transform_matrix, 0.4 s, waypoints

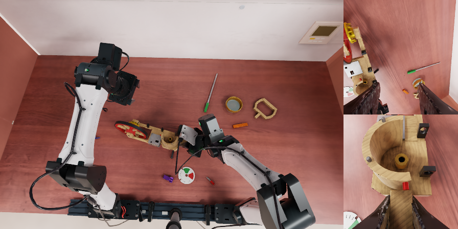R 264 -16 89, 15 65 -75, 96 -28 -5, 20. L 396 170 277, 30 -26 -92, 87 -33 37, 43. Camera 47 17 934, 38 2 -93, 4 -100 -1
right matrix: 0.241 0.959 0.150 0.264 0.710 -0.280 0.646 -0.016 0.662 -0.049 -0.748 0.089; gripper: 0.020
left matrix: 0.398 0.867 0.300 0.396 0.909 -0.329 -0.256 0.170 -0.123 0.375 -0.919 0.277; gripper: 0.043

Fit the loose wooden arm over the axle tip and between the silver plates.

right matrix: 0.205 0.964 0.170 0.268 0.729 -0.266 0.630 -0.014 0.653 -0.005 -0.758 0.083; gripper: 0.000
left matrix: 0.393 0.871 0.294 0.396 0.910 -0.322 -0.262 0.170 -0.134 0.370 -0.919 0.277
